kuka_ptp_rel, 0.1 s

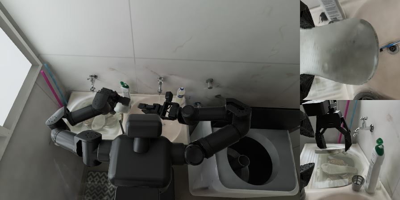R joints 70 -119 -53 -146 -162 -12 -11, 333 43 313, 29 82 -50, -5 -50 -86, 51. L joints -49 60 -60 -133 -30 50 -92, 396 217 193, 13 -5 -99, -95 26 -14, 77. Camera -196 -38 1363, 49 1 -87, 4 -100 1

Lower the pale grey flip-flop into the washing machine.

R: PTP_REL {A1 0.07, A2 -0.03, A3 -0.02, A4 -0.03, A5 0.07, A6 -0.06, A7 -0.03}
R: GRIP(51.6)
L: PTP_REL {A1 -0.50, A2 -0.12, A3 -0.40, A4 -0.15, A5 0.11, A6 0.38, A7 0.03}
L: GRIP(36.5)
